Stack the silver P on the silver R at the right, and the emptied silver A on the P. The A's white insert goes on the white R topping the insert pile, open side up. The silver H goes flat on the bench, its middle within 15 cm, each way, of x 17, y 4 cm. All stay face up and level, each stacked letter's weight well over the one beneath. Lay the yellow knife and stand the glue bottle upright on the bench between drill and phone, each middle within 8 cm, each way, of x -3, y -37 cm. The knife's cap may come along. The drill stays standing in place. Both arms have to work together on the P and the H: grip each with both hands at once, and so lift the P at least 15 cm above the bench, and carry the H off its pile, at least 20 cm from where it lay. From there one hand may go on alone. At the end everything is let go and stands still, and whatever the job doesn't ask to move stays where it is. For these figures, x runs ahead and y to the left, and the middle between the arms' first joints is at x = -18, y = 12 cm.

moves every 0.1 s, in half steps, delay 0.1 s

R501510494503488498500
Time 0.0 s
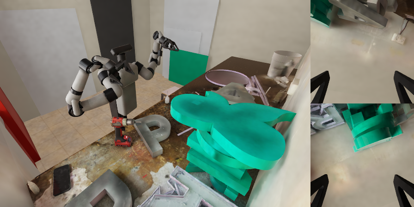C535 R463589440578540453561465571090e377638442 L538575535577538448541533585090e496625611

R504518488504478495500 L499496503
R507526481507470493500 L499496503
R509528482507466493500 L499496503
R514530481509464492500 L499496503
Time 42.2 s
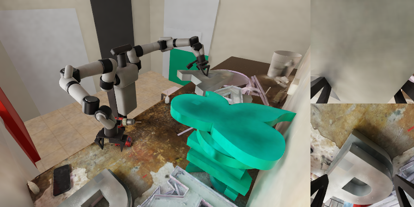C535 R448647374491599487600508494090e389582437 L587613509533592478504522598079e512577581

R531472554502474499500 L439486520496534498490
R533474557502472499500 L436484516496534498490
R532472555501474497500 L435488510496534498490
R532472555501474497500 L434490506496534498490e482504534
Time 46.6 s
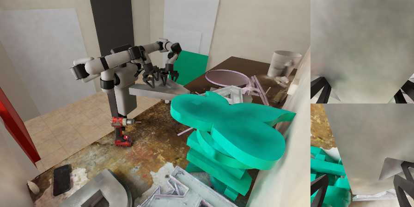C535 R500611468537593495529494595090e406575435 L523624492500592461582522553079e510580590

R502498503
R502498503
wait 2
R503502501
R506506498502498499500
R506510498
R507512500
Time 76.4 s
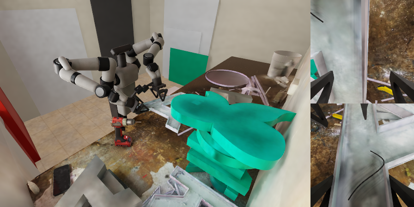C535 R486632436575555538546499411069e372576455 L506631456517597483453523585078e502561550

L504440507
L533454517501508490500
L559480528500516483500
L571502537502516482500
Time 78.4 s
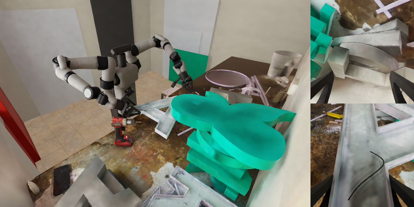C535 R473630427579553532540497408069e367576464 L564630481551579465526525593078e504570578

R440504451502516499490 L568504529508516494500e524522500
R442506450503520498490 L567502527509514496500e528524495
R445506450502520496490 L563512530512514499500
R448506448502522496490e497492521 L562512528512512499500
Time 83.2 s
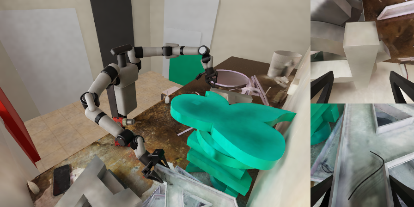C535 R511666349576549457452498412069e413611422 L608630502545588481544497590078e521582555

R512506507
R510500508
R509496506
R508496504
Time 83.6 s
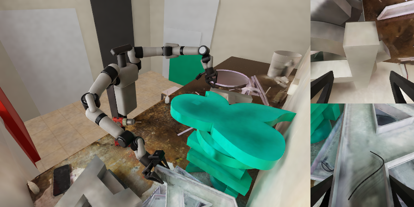C535 R512667349576550458453498412069e413612422 L608630502545588481544497590078e521582555

R509496506
R508496504
R507496503
R504496502
hold
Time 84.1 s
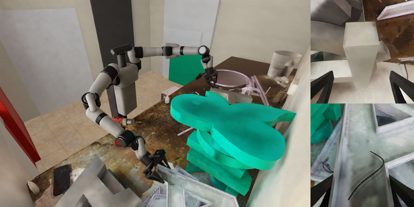C535 R513667350576550458454497412069e414612422 L608630502545588481544497590078e521582555

hold
hold
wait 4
R500504500499502498490 L502506499
R500504500 L503510498500498500500
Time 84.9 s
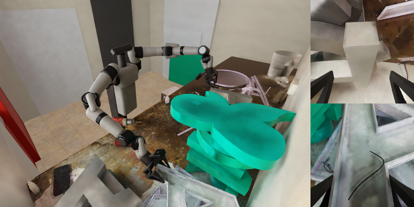C535 R513667350576550459454497411069e414611422 L608630502545588481544497590078e521582555

R501506502 L505512497
R499508503499502498490 L506514498
R499508503496504498490 L506512498
R499506503 L508512497
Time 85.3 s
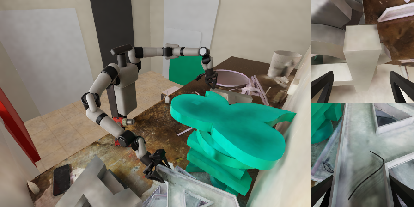C535 R513667350577549458454497412069e414612422 L608632501544588482544497590078e522583554

R500506500 L508510497
R499504498499502498490 L507510496
R499502498496504498490 L507512496
R497504499 L507510496
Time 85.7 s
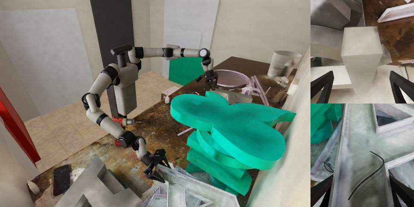C535 R513668351577547457453496412069e414613422 L609635501544588482544496590078e522585554

R498506501 L508512497
R500506500499502498490 L509510496
R499504498 L507512496
R497506499497504499490 L507512496
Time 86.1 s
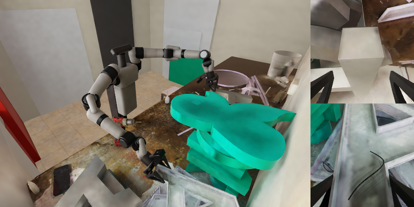C535 R513669351577547456452496412069e414613422 L610637501544588482544496590078e523586552

R500504500 L507512496
R500504500 L507512496
R500504500499500498490 L507512496
R498506501 L507510496
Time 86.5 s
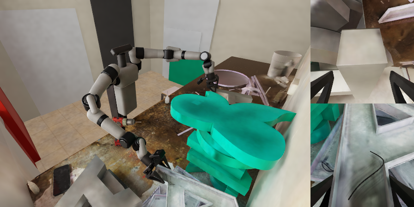C535 R513670351576546454451495413069e414614422 L611639500544588482544496590078e524588551

R498506501499502498490 L507512496
R498506501 L507512496
R500504500 L508512497
R500504500 L508510497
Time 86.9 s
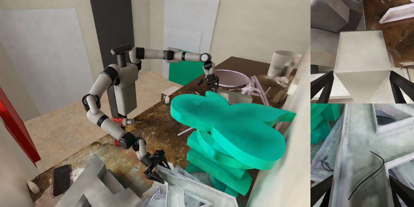C535 R513671351577545454450495413069e414615422 L612641499544588482544496590078e524589550

R499504498 L507512496
R499506498497502499490 L507512496
R499506498 L507512496
R497506499 L507512496
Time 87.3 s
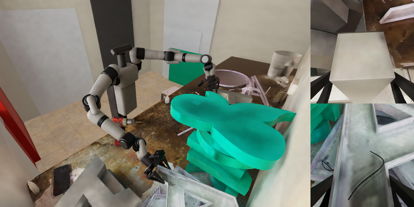C535 R513671351577544454451495413069e414615422 L614643499544588482544496590078e525591548

R496506498 L507512496
R497508495 L507512496
R498512497 L507512496
R498514497 L508512497
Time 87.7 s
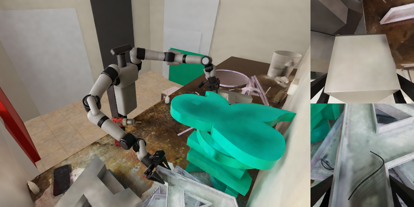C535 R513672351577544454450495413069e414616422 L615646499544588482544496590078e525592547

R499514498 L505506497
R498512497
R498514497
R496518498
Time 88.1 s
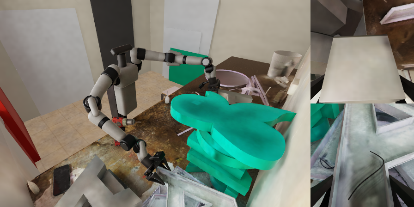C535 R514674351577544453450495413069e415617422 L615647498544588482544496590078e526593546

R497520499
R496520498
R494524499
R500500500500500500490
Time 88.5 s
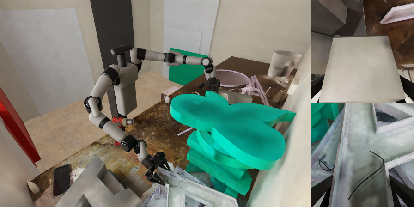C535 R514674351577542453450494414069e415618422 L615647498544588482544496590078e526593546

R500500500 L500500500
R498504501
R496510501
R496510501
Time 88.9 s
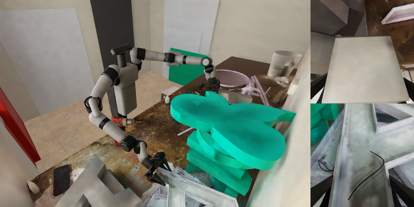C535 R514674350577542453450494414069e415618422 L615647498544588481544497590078e526593546

R496510501
R496510501504500502490
R496508501506500506490
R498506501507500507490
R497506499507500507490
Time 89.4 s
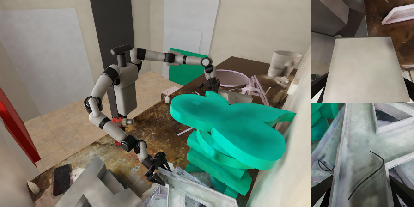C535 R514675350576545453450495413069e416618422 L615647498544588481544497590078e526593546

R498506501505500504490
R498506501
R498506501
R498506501
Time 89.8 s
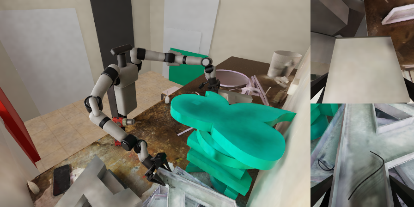C535 R514675350575547454450495413069e416617422 L615647498544588481544497590078e526593546

R498506501
R498506501
R498504501
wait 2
R498502501501500502523 L500500500500500500460
R498502501501500502523 L500500500500500500460
R498502501500500500520 L500500500500500500460
L500500500500500500460
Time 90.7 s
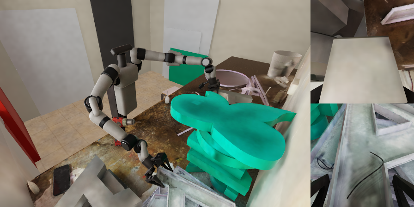C535 R514674350575547454450496413088e416617422 L615647498544588482544497590049e526593546

L500500500500500500460
L500500500500500500460
hold
R500490500
R498480501
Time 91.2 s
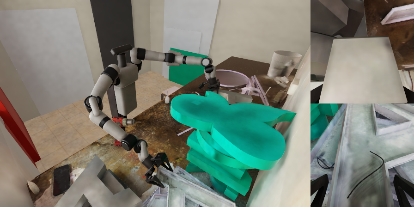C535 R514674350575548455450496413089e416616422 L615647498544588482544497590050e526593546

R492458503
R487440502
R495430513489494505500
R500438524481488511500
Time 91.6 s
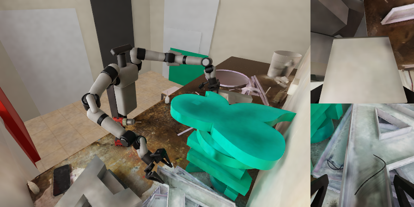C535 R514668353576548456452496412089e413612422 L615647498544588482544497590050e526593546

R508466540478482517500
R510480544475480520500
R513486544472478519500
R515486543472476519500
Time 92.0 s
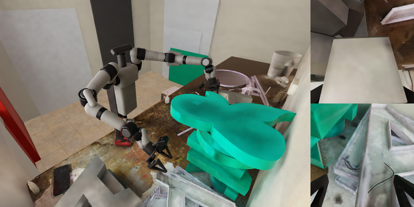C535 R516662362576550460466478408089e411606423 L615647498544588482544497590050e526593546

R515488540473478518500
R516488542472478516500e493496500
R518490545472476516500e494500499
R517492544473476518500
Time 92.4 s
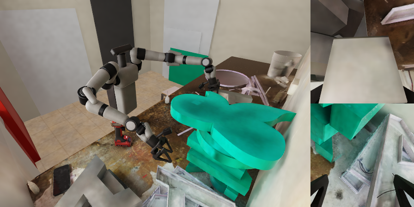C535 R520659372577552463486457411089e410604424 L615647498544588482544497590050e526593546

R512500543473478521500
R520496547475476520500
R529484550474474515500
R529486550472474516500
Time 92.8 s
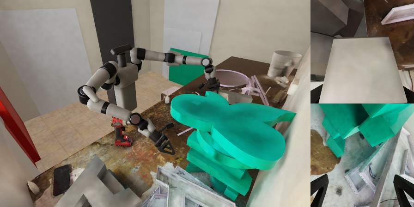C535 R522660381575556465507441420089e410602424 L615647498544588482544497590050e526593546

R526494553473474518500
R528490553474474515500
R530486552474474515500e512500499
R530488552472474516500e513502498
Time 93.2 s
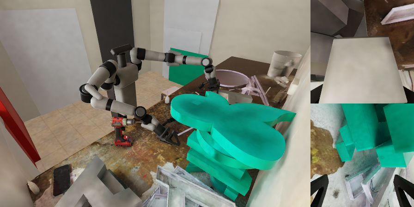C535 R527660391574559468529429436089e413600424 L615647498544588482544497590050e526593546

R531488554473474513500
R531496556474474515500
R535488556474474515500
R540480555473474513500
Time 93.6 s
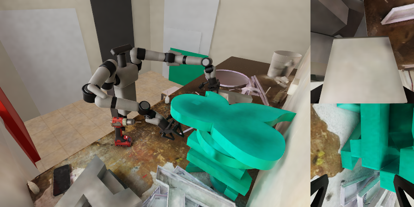C535 R533659402572562470548424457089e416600425 L615647498544588482544497590050e526593546

R541480557472474512500
R541482557472472512500
R542478556475472512500
R543476553475472512500e529496504
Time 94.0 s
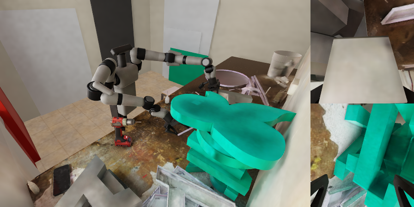C535 R540657413572564472561423482089e423598426 L615647498544588482544497590050e526593546

R543474550472472512500e531496506
R543476553475472512500
R543478553476470514500
R543470543473472513500
